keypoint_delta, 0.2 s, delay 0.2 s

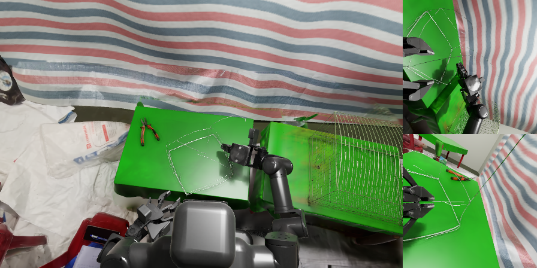R 124 1235 512, -73 48 48, 65 71 27, 4. L -111 1111 230, 63 25 73, 77 -9 -63, 45. Camera 1340, 1 90 43, 100 -1 0

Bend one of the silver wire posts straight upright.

R500500500503503501497497499 L509489547498502501497520494
